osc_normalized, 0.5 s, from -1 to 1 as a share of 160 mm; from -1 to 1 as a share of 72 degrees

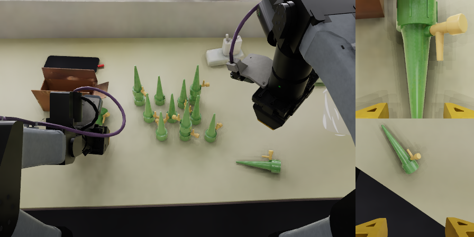R 244 -195 221, 12 -13 -98, 73 -66 18, 34. L 316 196 22, 61 -8 -79, -11 -99 1, 33. Camera -118 3 705, 58 -2 -81, 0 -100 2

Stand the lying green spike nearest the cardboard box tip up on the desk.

[0.000, 0.000, 0.000, 0.000, 0.000, 0.000, 0.28, -0.004, -0.003, -0.007, 0.000, 0.000, 0.000, 0.27]
